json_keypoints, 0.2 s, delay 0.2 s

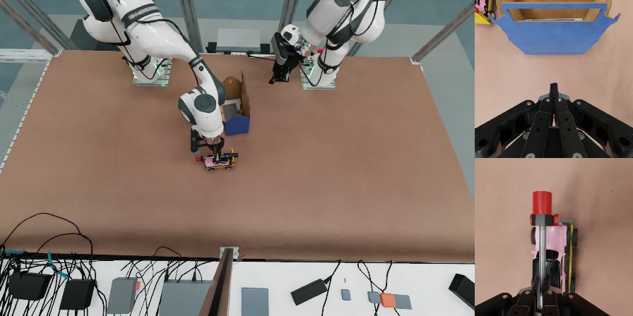R 556 -62 102, 17 2 -99, -98 -13 -17, 8. L 250 178 261, 7 -42 -91, -98 -18 1, 0. Camera 839 28 932, -32 0 -95, -2 100 1
{"right": {"points": [535.6, -64.1, 220.5, 569.4, -59.9, 104.6, 542.2, -63.5, 99.9]}, "left": {"points": [241.0, 227.9, 370.0, 239.8, 176.1, 261.3, 259.6, 179.8, 261.2]}}

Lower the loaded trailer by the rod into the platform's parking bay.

{"right": {"points": [521.8, -63.3, 295.9, 548.5, -55.2, 178.7, 529.8, -61.8, 175.7]}, "left": {"points": [240.8, 227.5, 370.1, 239.5, 175.9, 261.3, 259.4, 179.6, 261.2]}}
